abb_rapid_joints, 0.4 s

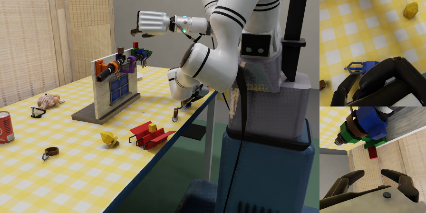R joints 85 -88 -16 -117 -31 110 -93, 462 -123 265, 74 -43 -51, 59 78 20, 30, tips -7 74 133, -6 126 140, -14 89 85, -32 88 81, -51 93 79. L joints -23 -124 -41 -77 52 -30 165, 239 -94 27, 46 -21 -86, -36 -93 3, 45, tips 13 63 135, 15 129 142, 20 86 84, 37 87 77, 55 94 72. Camera -49 878 391, 36 -86 -35, -92 -39 0
T_ROB_R: MoveAbsJ [85.2,-87.5,-16.3,-117.1,-31.0,110.1,-93.2], vmax, fine, tool0;
T_ROB_R: g_MoveTo 30.2;
T_ROB_R: Set_thumb [-7.2,73.6,133.4];
T_ROB_R: Set_index [-5.6,126.2,140.0];
T_ROB_R: Set_middle [-13.9,88.6,85.5];
T_ROB_R: Set_ring [-31.9,88.0,81.1];
T_ROB_R: Set_little [-51.1,93.5,78.8];
T_ROB_L: MoveAbsJ [-23.4,-123.6,-40.9,-77.2,52.4,-30.3,165.3], vmax, fine, tool0;
T_ROB_L: g_MoveTo 44.8;
T_ROB_L: Set_thumb [13.2,63.0,135.0];
T_ROB_L: Set_index [15.3,128.6,142.0];
T_ROB_L: Set_middle [20.2,86.1,83.8];
T_ROB_L: Set_ring [37.4,87.4,77.2];
T_ROB_L: Set_little [55.5,94.1,72.5];

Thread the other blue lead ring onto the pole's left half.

T_ROB_R: g_MoveTo 32.6;
T_ROB_R: Set_thumb [-7.2,74.1,133.2];
T_ROB_R: Set_index [-5.5,125.6,139.8];
T_ROB_R: Set_middle [-13.9,88.6,85.4];
T_ROB_R: Set_little [-51.1,93.5,78.7];
T_ROB_L: MoveAbsJ [-25.7,-123.8,-40.2,-73.8,45.7,-30.8,170.5], vmax, fine, tool0;
T_ROB_L: g_MoveTo 0.0;
T_ROB_L: Set_thumb [13.2,68.0,134.2];
T_ROB_L: Set_index [15.5,123.7,140.8];
